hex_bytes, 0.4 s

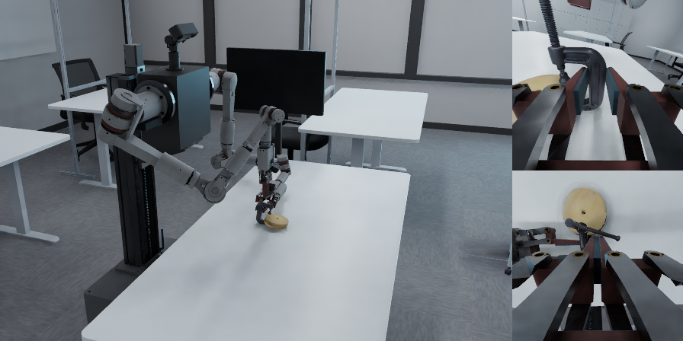R 37 724 1727, 1 100 -1, -34 0 -94, 0. L 20 801 1768, -36 12 -93, -92 -19 33, 21. Camera 865, 0 34 94, 100 0 0

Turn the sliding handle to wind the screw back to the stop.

82281E808800800800FFF800800800800800800FFF
